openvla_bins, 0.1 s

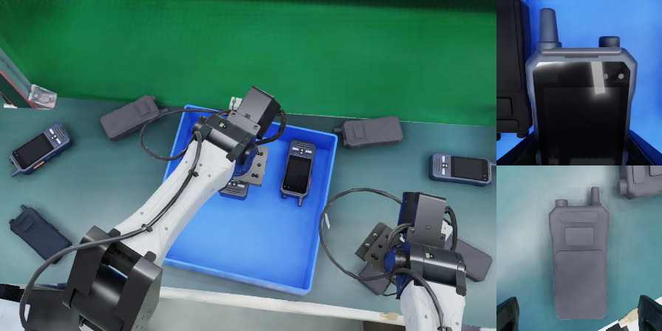R 251 164 853, 14 15 98, 77 60 -20, 78. L -18 3 920, 3 13 99, 98 20 -6, 54. Camera 949, 0 -32 -95

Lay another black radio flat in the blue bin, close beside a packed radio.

128 128 128 128 128 128 207 128 128 128 128 128 128 99
